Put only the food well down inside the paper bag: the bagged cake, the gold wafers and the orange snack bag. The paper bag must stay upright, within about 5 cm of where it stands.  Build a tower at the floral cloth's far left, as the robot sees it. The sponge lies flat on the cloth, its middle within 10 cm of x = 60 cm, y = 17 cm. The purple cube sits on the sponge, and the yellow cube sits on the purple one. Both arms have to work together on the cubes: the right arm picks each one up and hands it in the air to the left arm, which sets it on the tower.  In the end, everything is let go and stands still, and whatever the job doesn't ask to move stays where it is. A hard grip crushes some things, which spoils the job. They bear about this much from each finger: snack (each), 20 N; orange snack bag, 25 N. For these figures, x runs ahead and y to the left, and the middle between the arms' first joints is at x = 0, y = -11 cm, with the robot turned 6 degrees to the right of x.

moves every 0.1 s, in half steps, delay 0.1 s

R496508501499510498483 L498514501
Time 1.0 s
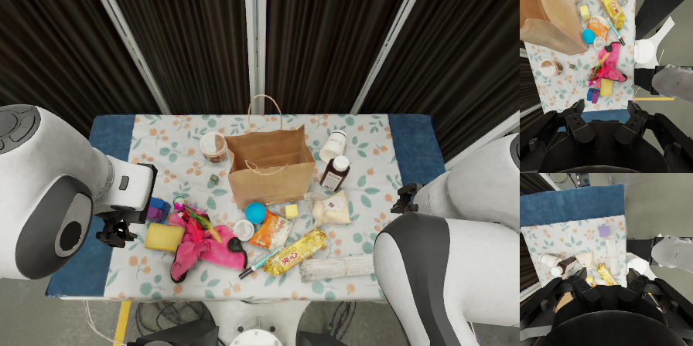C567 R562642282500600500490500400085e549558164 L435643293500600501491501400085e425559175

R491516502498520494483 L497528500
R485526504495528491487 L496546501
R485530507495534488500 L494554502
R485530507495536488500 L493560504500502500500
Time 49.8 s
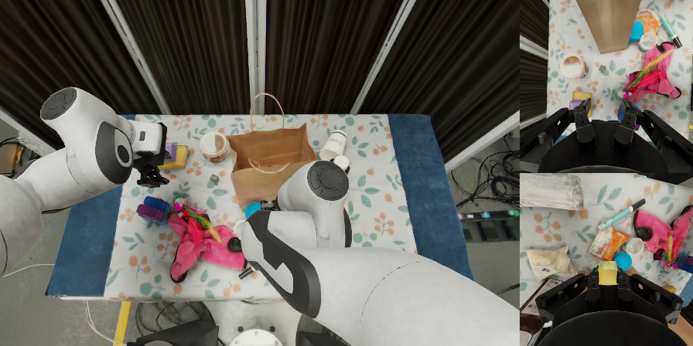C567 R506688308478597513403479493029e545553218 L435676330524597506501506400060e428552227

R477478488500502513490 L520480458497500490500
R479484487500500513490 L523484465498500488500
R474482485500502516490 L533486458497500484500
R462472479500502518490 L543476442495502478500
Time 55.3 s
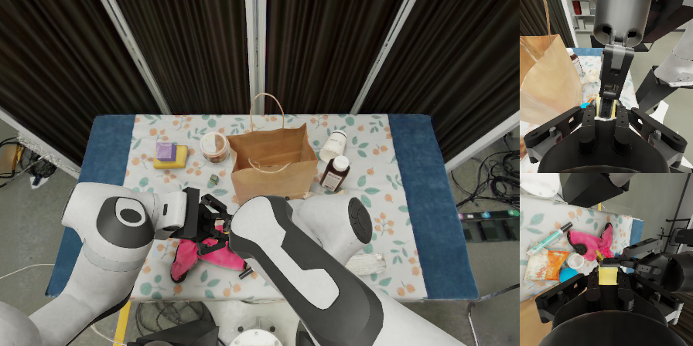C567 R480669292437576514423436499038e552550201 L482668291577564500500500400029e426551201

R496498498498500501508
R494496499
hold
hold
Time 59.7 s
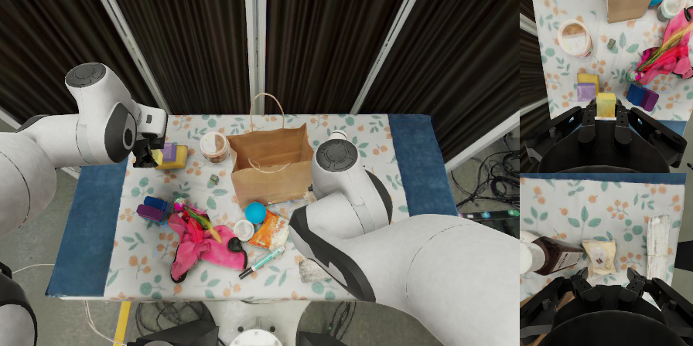C567 R543694311516599502508500400080e549555225 L422682344500600500499500400029e427557243

R509512511500482500500
R509514508499484498500
R505510509502490499500
R506508508502490499500
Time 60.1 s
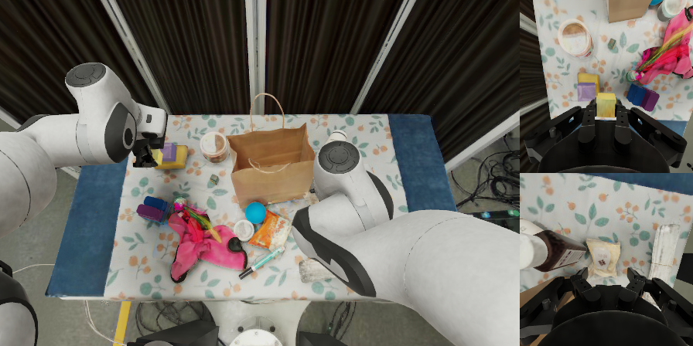C567 R544696313516599503519500402080e549555227 L421682344500600500500500400029e427557243

R508510509502486499500
R508510506499488498500
R504506505
R501500504
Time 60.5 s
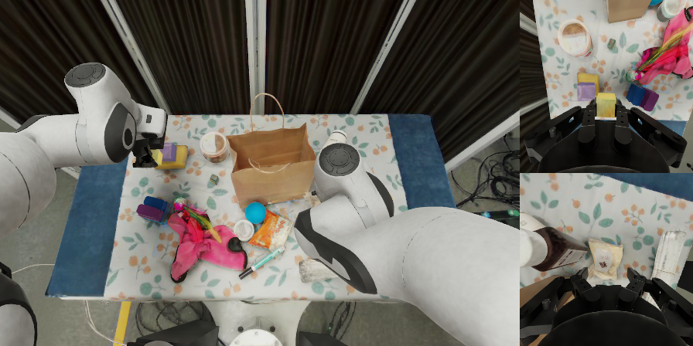C567 R545698314517599504526499403080e549556229 L421682344500600500500500400029e427557243

hold
hold
hold
R500528500 L501504523508500501490
R502556499 L500508547516502500490
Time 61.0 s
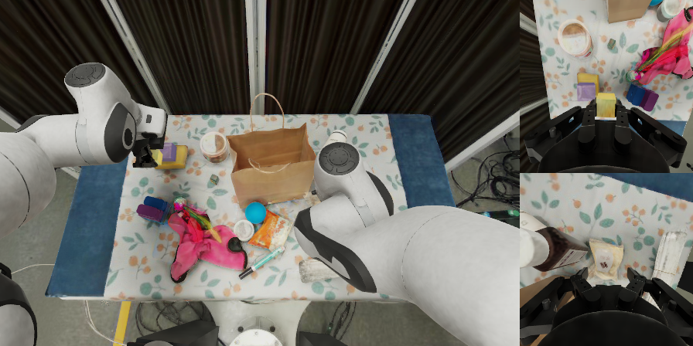C567 R545699314517599504526499403080e549557231 L421682345500600502500502400029e427557244

R500570500 L501520564521504501490
R501560504 L501528567521506501490
R501534502 L499534550516504500490
R501526494 L499540527508502501490
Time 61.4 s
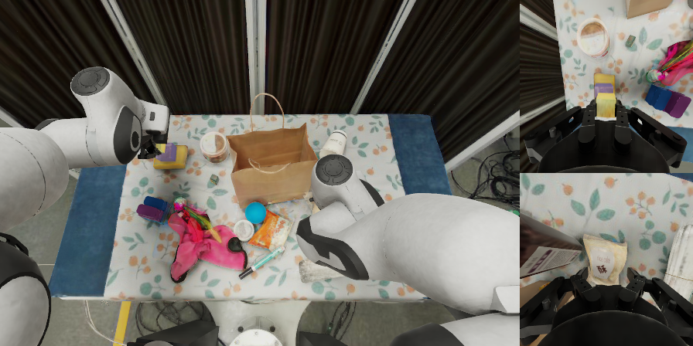C567 R545711313517599503526499403080e548561239 L422686357500599516497516401029e427560250

R502514477 L499532511
R505504465 L499522506
R507498458 L500516503
R508496462 L500516503
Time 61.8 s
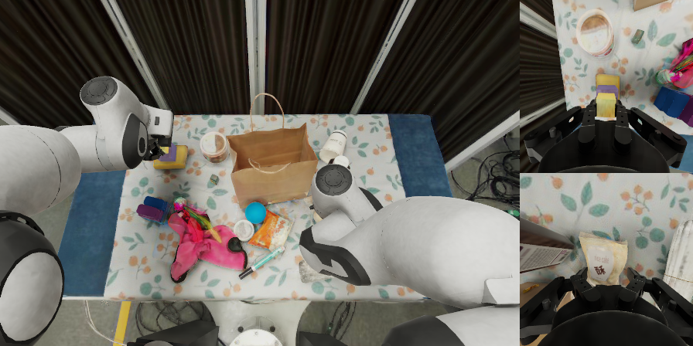C567 R546713307517599503526499403080e548561239 L422691358500599517496517401029e426562254

R502500480 L500514503502500499527
R501500494 L500506503502500499527
L498498501500500500525
L498498501500500500516
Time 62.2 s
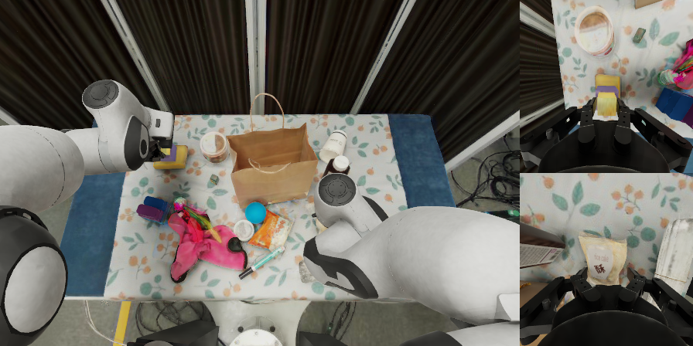C567 R547713305517599504526499403080e548560237 L422693358501598517497517402048e426563255

L498500501500500500507
hold
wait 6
R500500500504500492500 L500486497
R501500502506500485500 L501472494
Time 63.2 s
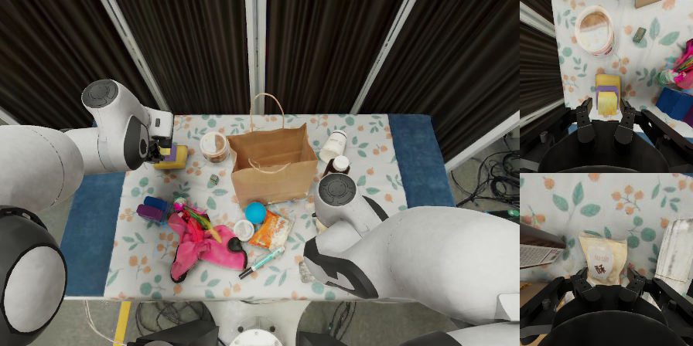C567 R547713305518598505526500403080e547560237 L422693358500598517497517402055e426562253

R503500503507500474500 L500452490
R505500506507498468500 L500444484
R506498508510498465500 L498438481496500501500
R504500505512498467500 L497438477493498501500
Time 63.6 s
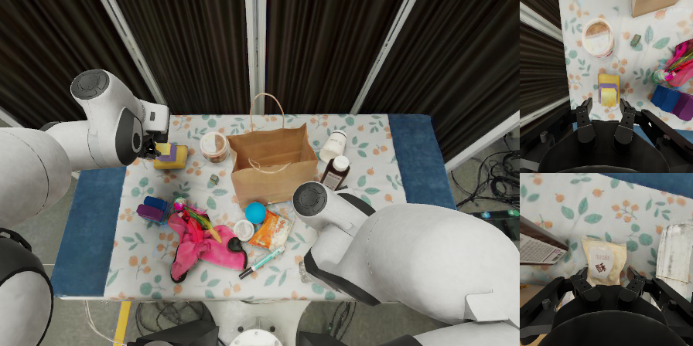C567 R547713305538592511527500404080e542561237 L422682357501599517497517402055e427559248

R505498503506500479500 L496462485493498501500
R504498505506500482500 L496468485490498500500
R507498505505498481500 L494472484487498500500
R503500503508498478500 L493458482487498500500
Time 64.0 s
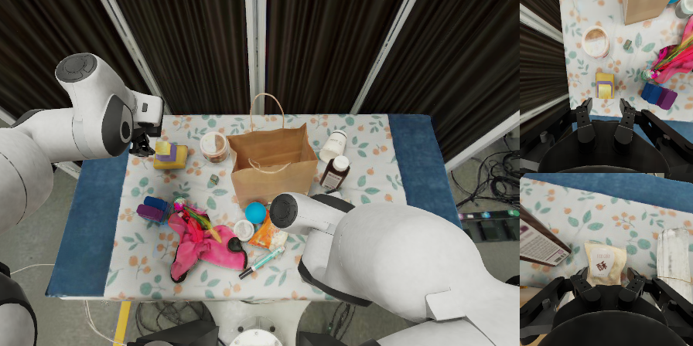C567 R549712306552584515529500404080e537562238 L421674353501599510498510401055e427557243

R497502503506500482500 L494460484490498500500
R504498505504500483500 L496478485491498502500
R505496503504498486500 L497486490493498501500
R501500502504498489500 L496484493493498501500
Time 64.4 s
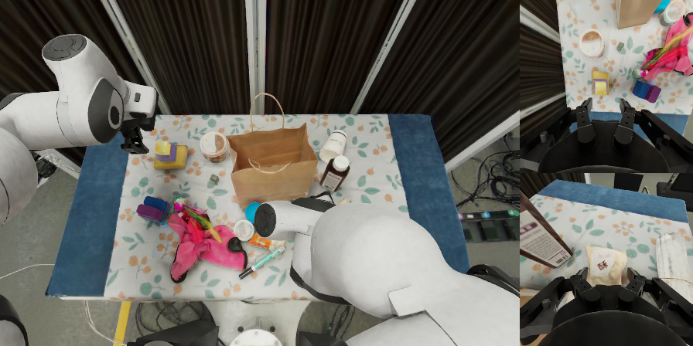C567 R549712307561577519529500404080e533564239 L420668351500600504499504400055e427556240

R500500500501500492500 L498484494
R501500502501500492500 L499486493
R500498503502500490500 L500488490496498501500
R500500500502500490500 L498486488493498501500
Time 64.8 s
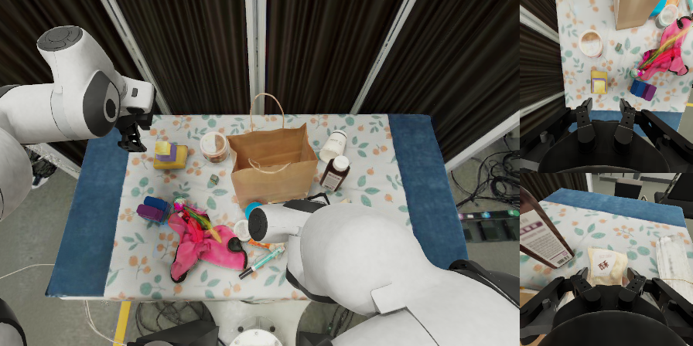C567 R549712307566573520530500405080e531565240 L419666350500600502500502400055e427555240

R500500500502500493500 L496488493
L497494497
hold
hold
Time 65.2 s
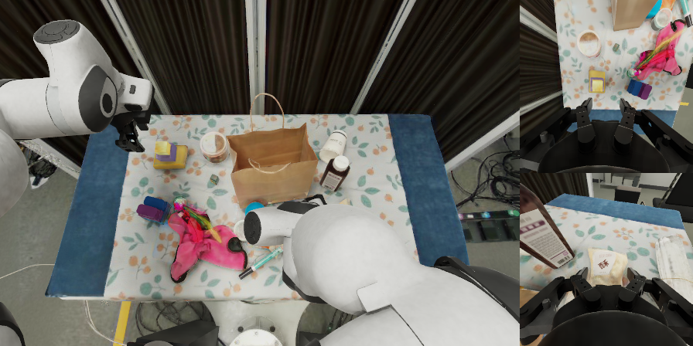C567 R549712307568570521530500405080e529566240 L419665349500600499500499400055e427555239

hold
hold
hold
hold
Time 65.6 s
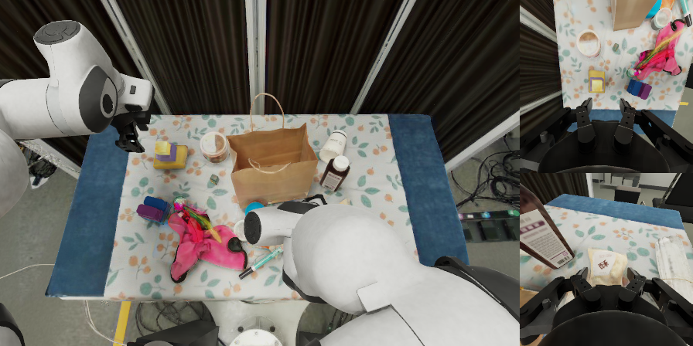C567 R549712307568570521530500405080e529566240 L419664349500600499500499400055e427555239

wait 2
R499500498498504501500
R497500497498510501500
R499498498500506500484
R498500501500502500484
R500502500500500500487
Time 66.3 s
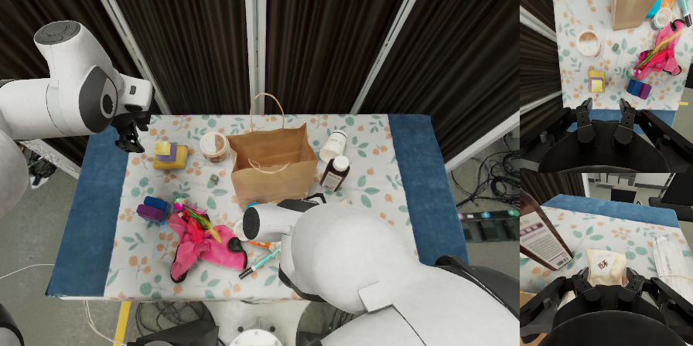C567 R549712306568571518526500404067e529566240 L419664349500600499500499400055e427555239

hold
hold
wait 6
R500476500498500510500
R499452498494500521500
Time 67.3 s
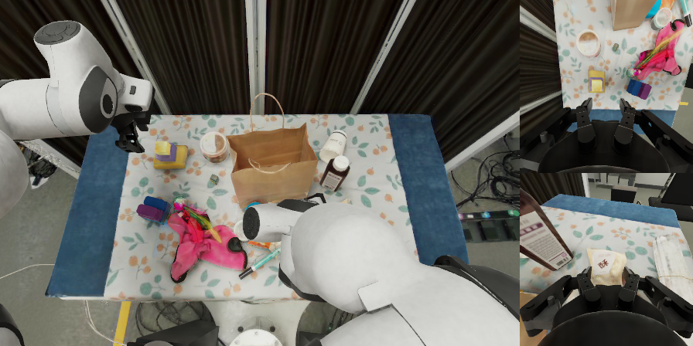C567 R548712307567572518526500403064e532564238 L419664349500600499500499400055e427555239

R499438496489492530500
R501446492486484530500
R496470485484480528500
R495478488483478527500
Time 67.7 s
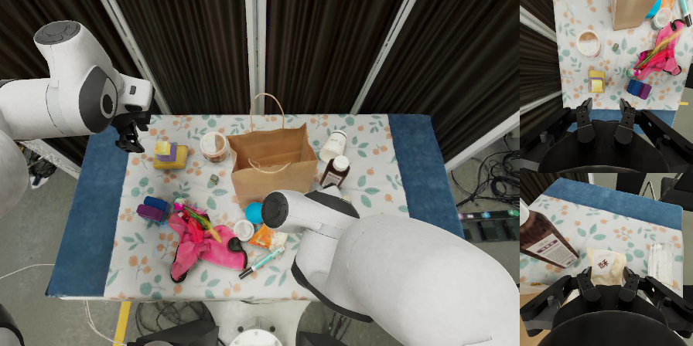C567 R548702306549586516535497407064e542557229 L419664349500600499500499400055e427555239

R494476489484476528500
R497474490483476530500
R495474488483476530500
R493476488484476528500
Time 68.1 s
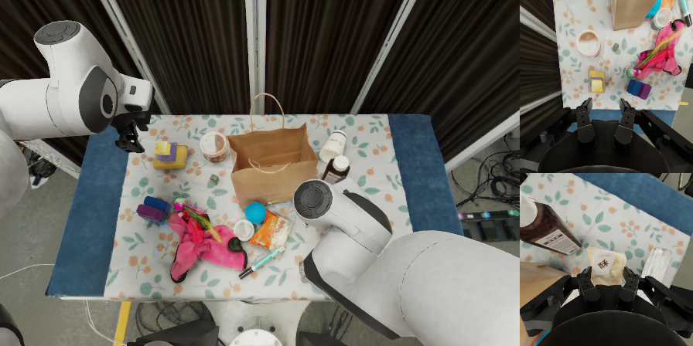C567 R547697305527595512552496415064e549554222 L419664349500600499500499400055e427555239

R490476488484476528500
R491476486482478528500
R490456490483474527500
R489440493485470523500
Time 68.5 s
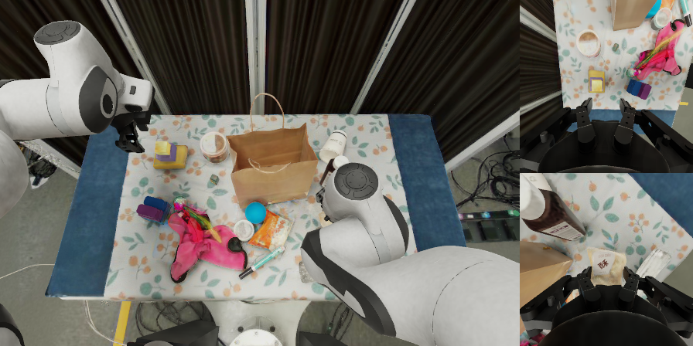C567 R546692303507600504567498426064e553552214 L419664349500600499500499400055e427555239

R483408496490466513500
R482392497494464508500
R482380500495466504500
R486382496496466501500
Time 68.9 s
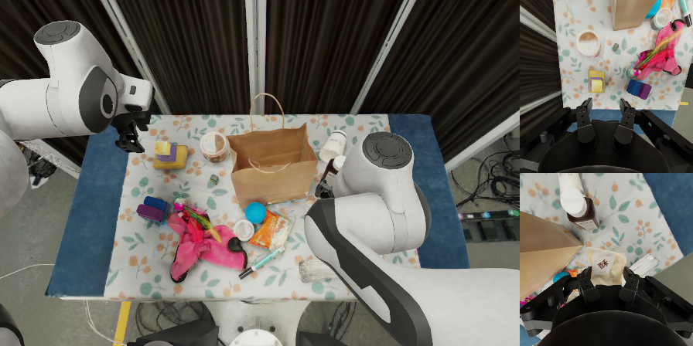C567 R542671304499600500583501445064e558551202 L419664349500600499500499400055e427555239

R487384500497466500500
R486384499497466500500
R486384501496466501500
R485384507497464500500
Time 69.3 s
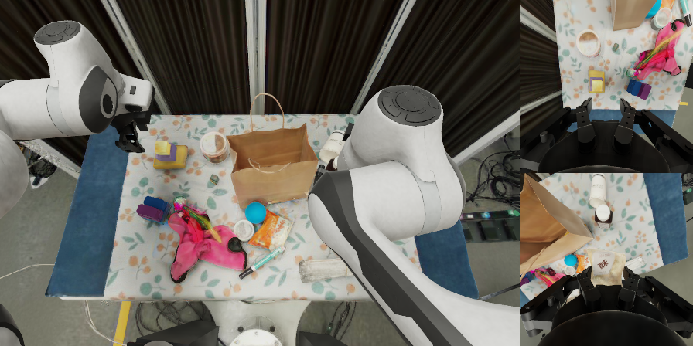C567 R539647305499600498595500468064e562551195 L419664349500600499500499400055e427555239

R470404535497464500500
R459422557496462501500
R458462571494470499500
R465486568496480498500
